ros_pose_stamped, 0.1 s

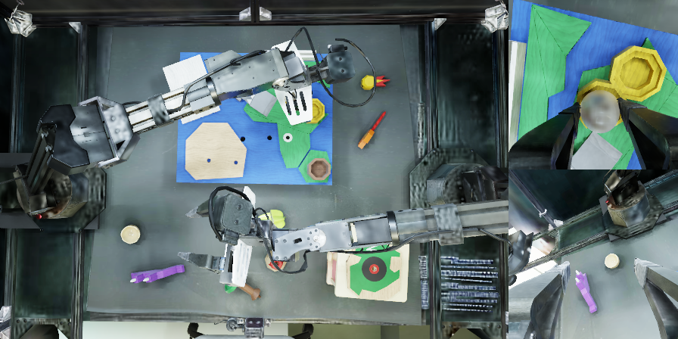R -72 107 276, -3 95 -31, 92 -10 -39, 59. L 207 -88 130, 8 -27 -96, -97 -24 -1, 33. Camera 6 -14 861, 5 2 -100, 0 -100 -2
right_pose: {position: {x: -0.0724, y: 0.1073, z: 0.2756}, orientation: {x: -0.672, y: -0.450, z: -0.313, w: 0.497}}
right_gripper: {position: 0.0588}
left_pose: {position: {x: 0.2072, y: -0.0884, z: 0.1300}, orientation: {x: 0.779, y: -0.611, z: 0.118, w: 0.083}}
left_gripper: {position: 0.0332}

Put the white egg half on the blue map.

right_pose: {position: {x: -0.0724, y: 0.1073, z: 0.2755}, orientation: {x: -0.673, y: -0.450, z: -0.313, w: 0.497}}
left_pose: {position: {x: 0.2076, y: -0.0890, z: 0.1270}, orientation: {x: 0.779, y: -0.610, z: 0.116, w: 0.082}}
left_gripper: {position: 0.0461}
